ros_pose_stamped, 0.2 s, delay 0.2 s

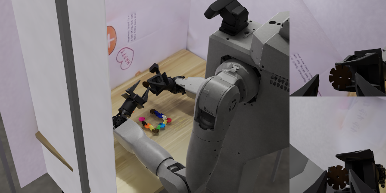R 486 1 215, 23 86 46, 50 30 -81, 31. L 487 25 216, 6 -90 42, -75 -32 -58, 50. Camera -574 1246 1542, 50 -57 -65, -76 -65 0
right_pose: {position: {x: 0.4863, y: 0.0008, z: 0.2148}, orientation: {x: -0.517, y: -0.040, z: -0.287, w: 0.805}}
right_gripper: {position: 0.0308}
left_pose: {position: {x: 0.4871, y: 0.0251, z: 0.2155}, orientation: {x: 0.244, y: -0.479, z: 0.776, w: 0.330}}
left_gripper: {position: 0.0499}

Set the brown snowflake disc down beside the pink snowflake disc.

right_pose: {position: {x: 0.4863, y: 0.0008, z: 0.2147}, orientation: {x: -0.518, y: -0.040, z: -0.287, w: 0.805}}
right_gripper: {position: 0.0269}
left_pose: {position: {x: 0.4857, y: 0.0185, z: 0.2164}, orientation: {x: 0.247, y: -0.482, z: 0.774, w: 0.328}}
left_gripper: {position: 0.0515}
